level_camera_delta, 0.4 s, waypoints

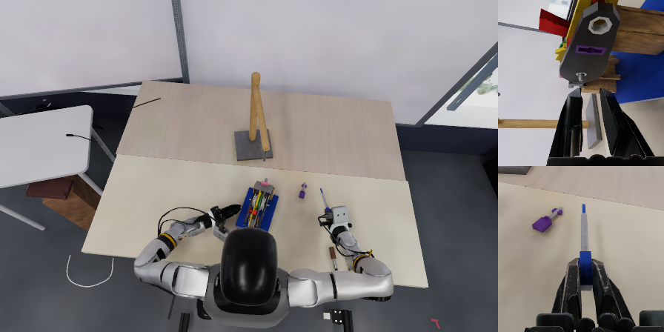R 309 990 367, -12 51 85, 99 -2 16, 10. L -17 960 366, 90 6 43, -1 99 -12, 17. Camera 1041, 2 87 49, 100 -2 0

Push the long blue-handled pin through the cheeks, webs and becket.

R430480450510439491490 L512494490493494499483
